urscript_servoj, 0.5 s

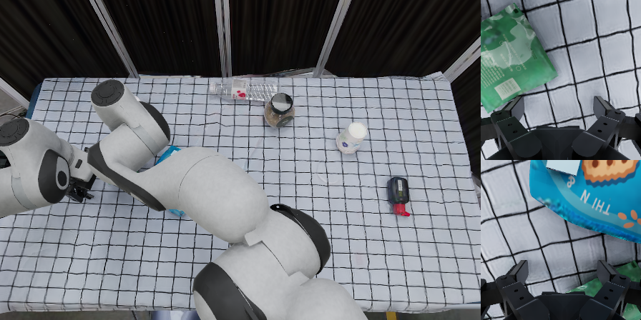R joints 30 69 20 -54 -20 124 107, 602 272 13, 3 6 -100, -97 24 -1, 85. L joints 28 28 -9 -131 5 156 74, 498 404 13, -1 -5 -100, -97 24 0, 85. Camera 261 -35 858, 35 2 -94, 3 -100 -1
servoj([0.5158, 1.2080, 0.3473, -0.9510, -0.3475, 2.1685, 1.8593]) # right
rq_move(1) # right
servoj([0.4903, 0.4833, -0.1628, -2.2787, 0.0860, 2.7285, 1.2910]) # left
rq_move(0) # left

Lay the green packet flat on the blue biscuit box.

servoj([0.5016, 1.0884, 0.3686, -1.0120, -0.3281, 2.1147, 1.8710]) # right
rq_move(0) # right
servoj([0.5133, 0.3184, -0.2064, -2.3140, 0.0284, 2.5977, 1.3230]) # left
